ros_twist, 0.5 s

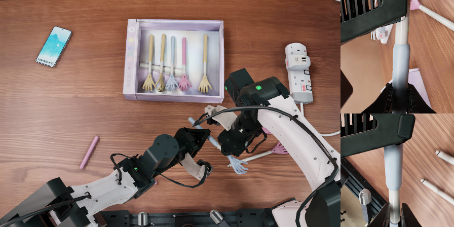R 181 -115 125, -31 25 -92, 63 -67 -40, 9. L 229 -61 117, 51 -77 -38, -27 28 -92, 11. Camera 40 30 906, 30 0 -95, -2 -100 -1

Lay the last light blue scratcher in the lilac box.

right_twist: {linear: {x: -0.004, y: -0.010, z: -0.005}, angular: {x: -0.04, y: 0.01, z: 0.01}}
right_gripper: {position: 0.000}
left_twist: {linear: {x: 0.034, y: 0.014, z: -0.006}, angular: {x: 0.02, y: -0.01, z: 0.09}}
left_gripper: {position: 0.000}
